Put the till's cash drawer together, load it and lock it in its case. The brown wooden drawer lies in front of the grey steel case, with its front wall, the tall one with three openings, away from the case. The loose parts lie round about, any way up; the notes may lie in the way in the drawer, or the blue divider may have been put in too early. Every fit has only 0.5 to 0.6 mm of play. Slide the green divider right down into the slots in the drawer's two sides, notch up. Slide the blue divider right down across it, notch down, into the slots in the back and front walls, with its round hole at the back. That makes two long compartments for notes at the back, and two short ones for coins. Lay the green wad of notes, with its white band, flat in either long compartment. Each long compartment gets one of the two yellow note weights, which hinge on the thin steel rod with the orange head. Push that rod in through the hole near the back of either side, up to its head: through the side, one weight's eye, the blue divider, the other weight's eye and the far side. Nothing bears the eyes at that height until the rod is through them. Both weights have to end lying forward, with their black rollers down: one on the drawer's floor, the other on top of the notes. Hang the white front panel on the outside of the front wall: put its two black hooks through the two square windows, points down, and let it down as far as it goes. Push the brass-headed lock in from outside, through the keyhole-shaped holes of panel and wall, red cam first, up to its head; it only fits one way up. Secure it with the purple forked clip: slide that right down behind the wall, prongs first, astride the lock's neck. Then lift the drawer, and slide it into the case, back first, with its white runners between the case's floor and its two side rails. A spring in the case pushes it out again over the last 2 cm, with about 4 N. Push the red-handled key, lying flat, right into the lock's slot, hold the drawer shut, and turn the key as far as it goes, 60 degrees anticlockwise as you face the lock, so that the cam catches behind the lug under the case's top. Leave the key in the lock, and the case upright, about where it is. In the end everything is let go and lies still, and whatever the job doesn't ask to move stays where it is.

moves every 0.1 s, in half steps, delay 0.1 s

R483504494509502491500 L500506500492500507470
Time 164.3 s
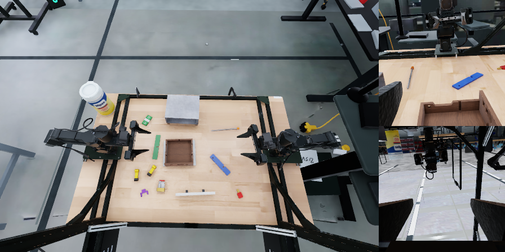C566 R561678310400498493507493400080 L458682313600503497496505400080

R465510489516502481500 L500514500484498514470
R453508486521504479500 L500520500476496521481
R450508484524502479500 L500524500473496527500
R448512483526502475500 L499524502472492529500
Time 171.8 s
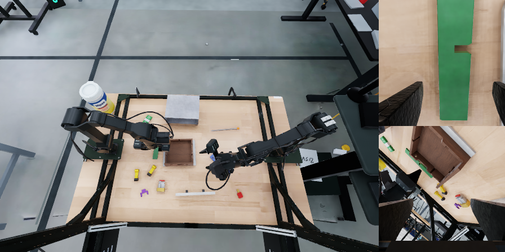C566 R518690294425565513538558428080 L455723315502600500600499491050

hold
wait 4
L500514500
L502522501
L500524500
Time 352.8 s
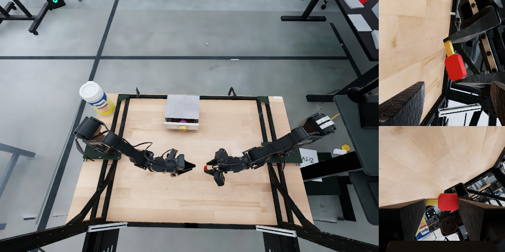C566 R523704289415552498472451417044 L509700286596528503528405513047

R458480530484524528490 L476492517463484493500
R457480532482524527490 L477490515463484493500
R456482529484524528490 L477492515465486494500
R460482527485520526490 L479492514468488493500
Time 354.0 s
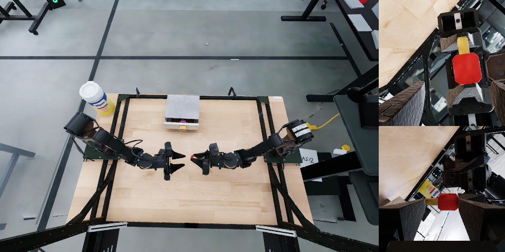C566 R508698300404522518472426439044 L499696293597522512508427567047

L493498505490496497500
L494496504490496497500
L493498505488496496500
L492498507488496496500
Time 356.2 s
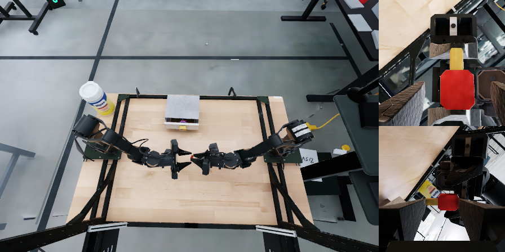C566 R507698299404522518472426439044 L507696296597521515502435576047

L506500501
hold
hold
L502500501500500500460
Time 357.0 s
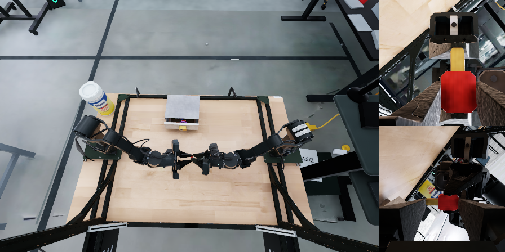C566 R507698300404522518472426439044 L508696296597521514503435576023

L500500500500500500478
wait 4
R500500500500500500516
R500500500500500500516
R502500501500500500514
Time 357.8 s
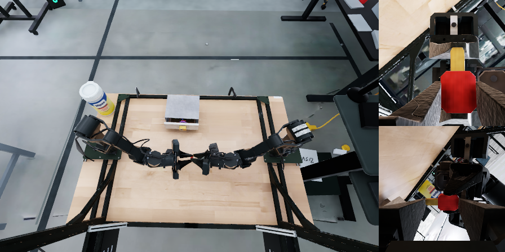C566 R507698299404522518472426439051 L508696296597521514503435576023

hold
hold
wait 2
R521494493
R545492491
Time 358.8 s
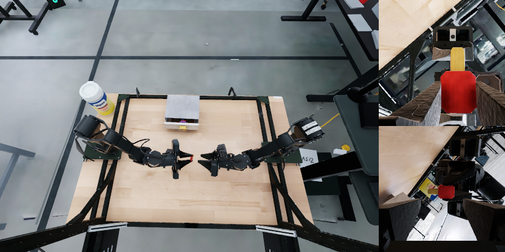C566 R517696298404521518472426439059 L508696296597522515503435576023

L492510521522498522490
L491510522525498526490
L490510524526498529490
L490512524525500530490
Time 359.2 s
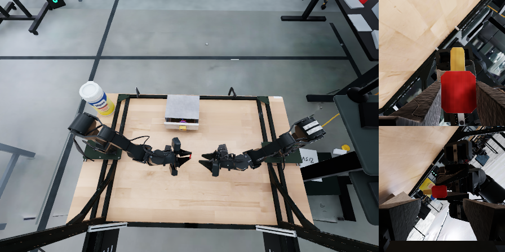C566 R518696298404521518472426439059 L506699300592534520514426565023

L491512527525500530490
L491510527523502530490
L489510526523502530490
L490510524523502530490
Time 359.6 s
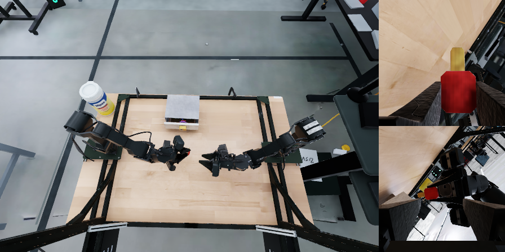C566 R518696298404521518472426439059 L504701306583549526531420552023

L488512523523504530490
L490510524522504531490
L489510526521504533490
L489510526520504532490
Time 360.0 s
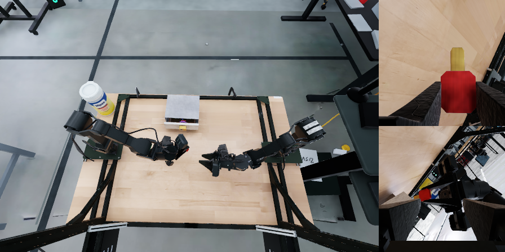C566 R518696298404521518472426439059 L502704311572561533549422538023

L489512526520506532490
L489510526520506532490
L489512526519506534490
L487512525519508534490
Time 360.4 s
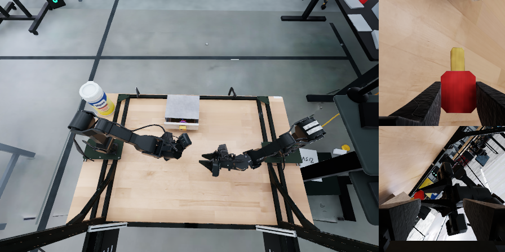C566 R518696298404521518472426439059 L499706316559571539568431525023

L489510526516508535490
L489510526514508534490
L489510526514508534490
L487510525513510536490
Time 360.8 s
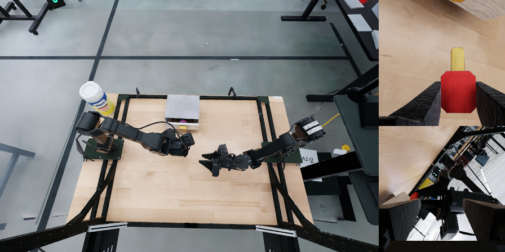C566 R518696298404521518472426439059 L497708321543579544583447514023

L487510525513510536490
L487512525512510535490
L489510526509510536490
L491508522508510533490
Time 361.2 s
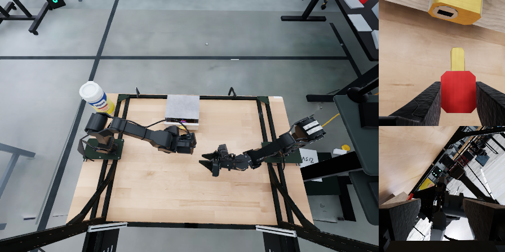C566 R518696298404521518472426439059 L494711327526583549595468504023

L493506514504506522490
L495504511504504518490
L496504512504504518490
L495506511503504517490
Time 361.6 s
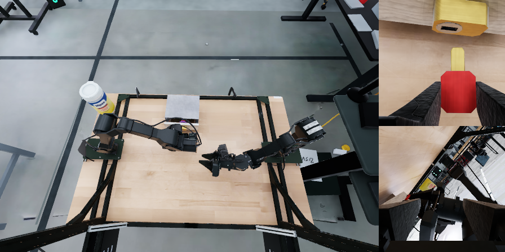C566 R518696298404521518472426439059 L493712330515585551599484499023

L496504512503504513490
L498502508503504508490
L496502507502504510490
L496504507501504512490
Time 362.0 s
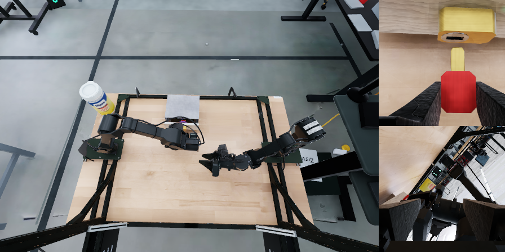C566 R518696298404521518472426439059 L492713332508585552600493495023

L496504509502502514490
L499502506501502507490
hold
hold
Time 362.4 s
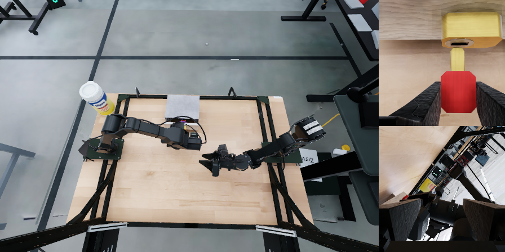C566 R518696298404521518472426439059 L491714333503585552600500494023

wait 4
L500500504502498501490
L501500507
L501500512
L503498513
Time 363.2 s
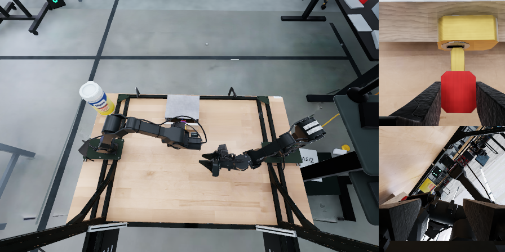C566 R518696298404521518472426439059 L491713334504585553600499494023

L501500516
L500500518
L502500519
L501498516
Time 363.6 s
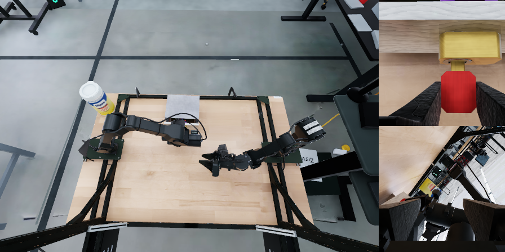C566 R518696298404521518472426439059 L491713337503585553600500494023

L501500512
L501500512497500501490
L500500513
L500498513
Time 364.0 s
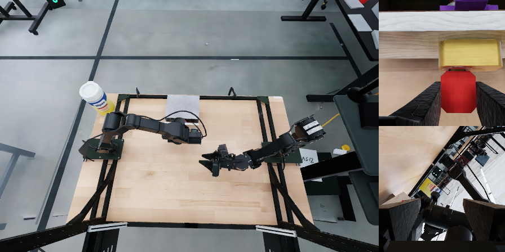C566 R518696298404521518472426439059 L491713339503586552600500494023

L500498513
L499498511
L500498504
L500500504
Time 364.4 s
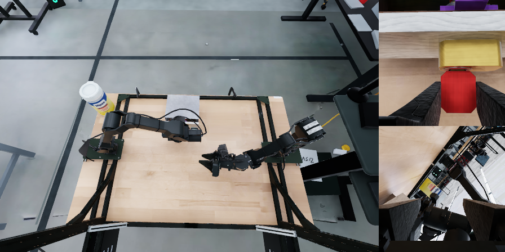C566 R518696298404521518472426439059 L491713340503586551600500494023

L500500504
L500500504
L500500504
hold
L500500504
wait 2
L501500512
L501498521
L500500518
L500500513
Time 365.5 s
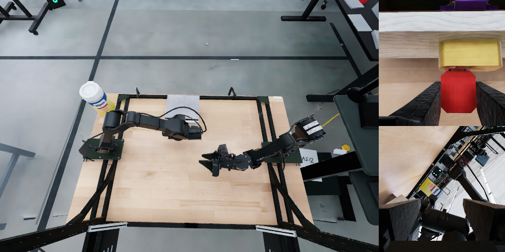C566 R518696298404521518472426439059 L491713342503586551600500494023

L500500513
L501498516
L500498513
L501500507
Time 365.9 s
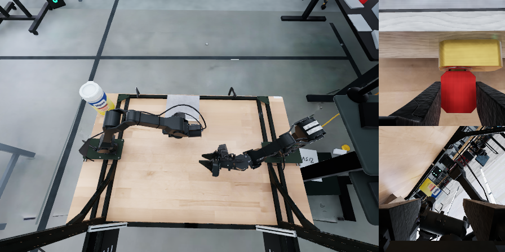C566 R518696298404521518472426439059 L491713345503586551600500494023

hold
L500500504499498488490
L500500504498498477490
L501500503499500470490
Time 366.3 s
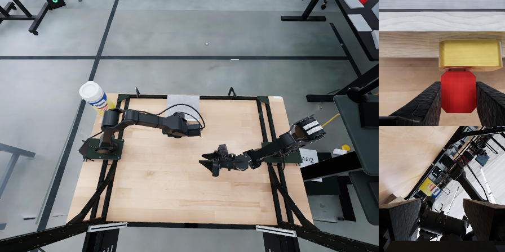C566 R518696298404521518472426439059 L492713345507586550600495494023

L500500504499500466490
L501502503499500466490
L500500504500498464490
L500500504499498466490
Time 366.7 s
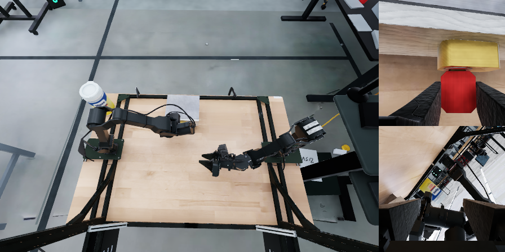C566 R518696298404521518472426439059 L492713345527583549596472494023

L500500504497500465490
L501502503499500466490
L501500503500498464490
L500500504500498464490
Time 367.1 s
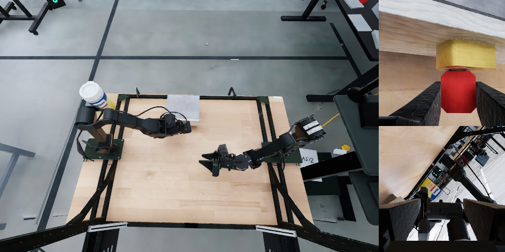C566 R518696298404521518472426439059 L493713345547574548586450494023

L501500503497500465490
L501500503497500465490
L498500504499498466490
L499502502499498466490
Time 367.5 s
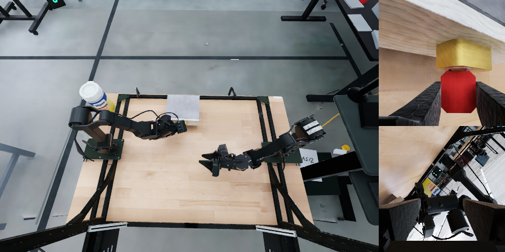C566 R518696298404521518472426439059 L493713345563561547571430495023

L499500502497500465490
L499500502497500465490
L499500502499500466490
L498502504498500472490
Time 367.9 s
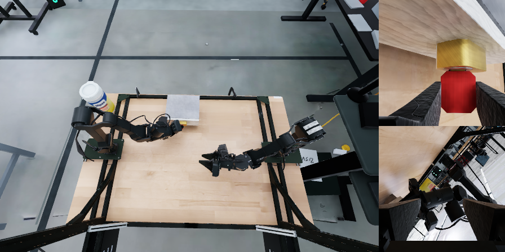C566 R518696298404521518472426439059 L494712345578542546550413496023

L499500502498500477490
L501500503500498487490
hold
hold
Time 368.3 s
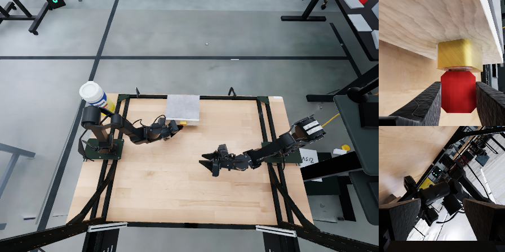C566 R518696298404521518472426439059 L494712345582534546540408496023

hold
hold
L500500500500500504514
L499500497500500509512
L499500497499498506510
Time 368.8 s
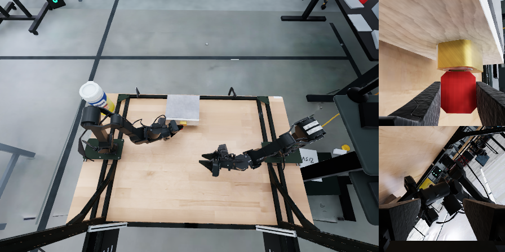C566 R518696298404521518472426439059 L493713345581536547542409497029

L501500494
L487494487
L476488481
L474490480
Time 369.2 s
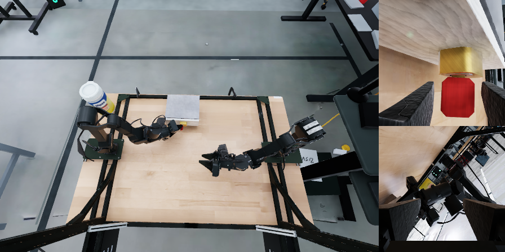C566 R518696298404521518472426439059 L491712345580537548544410497034

L483492485
L486494488
L486494488
L487496489
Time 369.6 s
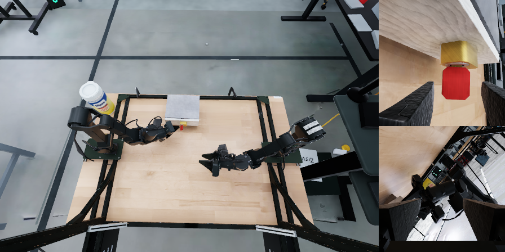C566 R518696298404521518472426439059 L487710342580537548544410497034

L492498489
L493498492
L493496492
L491498491
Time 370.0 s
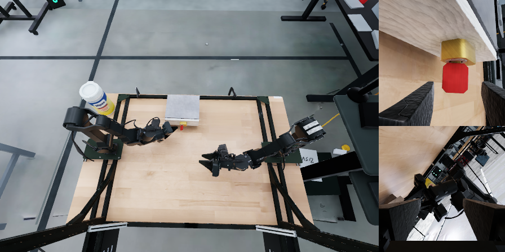C566 R518696298404521518472426439059 L485709341580537548544410497034

L491498491
L495500493
L498502495
L500502496
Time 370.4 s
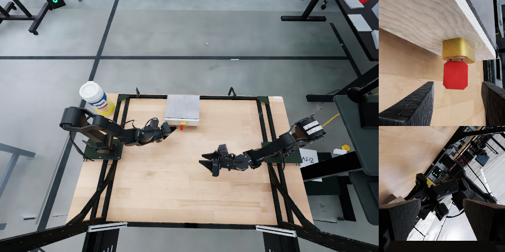C566 R518696298404521518472426439059 L484708341580537548544410497034

hold
L503500495
hold
hold
hold
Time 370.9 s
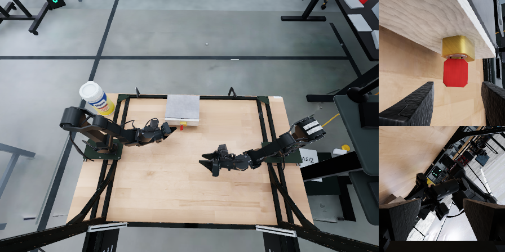C566 R518696298404521518472426439059 L484708340580537548544410497034

hold
hold
hold
hold
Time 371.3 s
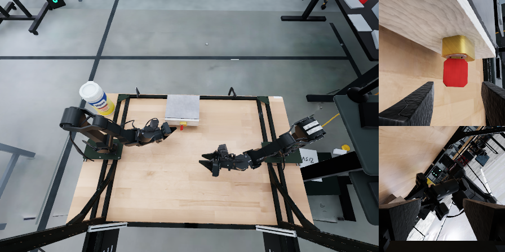C566 R518696298404521518472426439059 L484708340580537548544410497034

hold
hold
hold
hold
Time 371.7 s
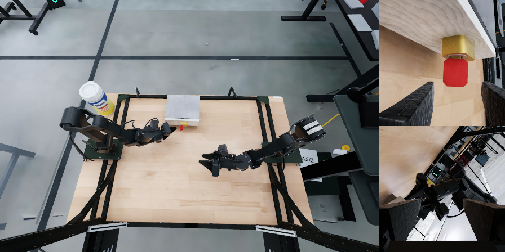C566 R518696298404521518472426439059 L484708340580537548544410497034

hold
hold
hold
hold
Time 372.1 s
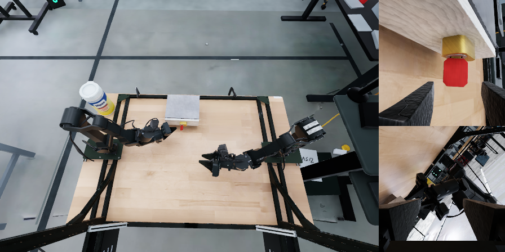C566 R518696298404521518472426439059 L484708340580537548544410497034

done
